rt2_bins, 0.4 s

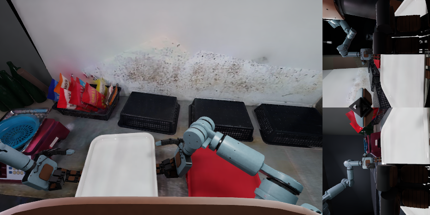R 396 19 173, 9 98 19, 49 -21 84, 126, tips -76 -51 121, -118 -193 102, -94 -207 96, -14 -81 61, 5 -92 52. L 356 373 174, 22 -95 22, -37 -29 -88, 125, tips -79 57 118, -111 199 98, -86 211 93, -12 82 60, 8 91 51. Base. Camera 59 -1 806, 71 0 -70, 1 -100 0

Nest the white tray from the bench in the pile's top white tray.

0 128 127 127 128 127 129 0 128 133 129 128 128 128 128 128 128 128 128 128 128 128 128 128 129 128 128 128 128 3 126 123 130 127 130 127 128 128 128 128 128 128 128 128 128 128 128 128
